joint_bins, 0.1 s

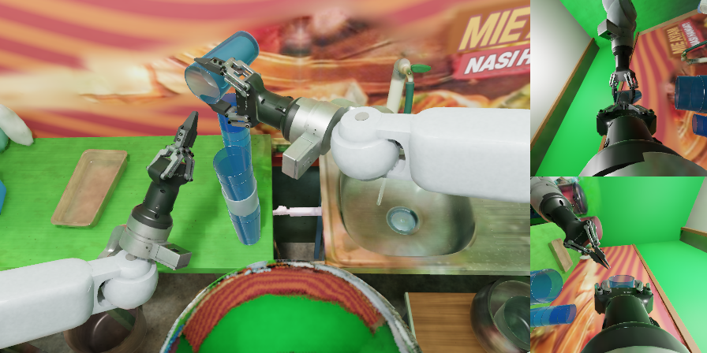R joints -123 -57 92 114 30 -7 18, 510 150 480, 50 86 0, 8 -5 100, 72. L joints 146 11 -72 -131 8 27 -66, 459 162 445, 71 -41 57, 49 -29 -82, 5. Camera -7 -1 936, 57 7 -82, 3 -100 -6

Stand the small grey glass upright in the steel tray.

128 128 128 128 128 128 128 137 127 130 126 129 125 129 129 9
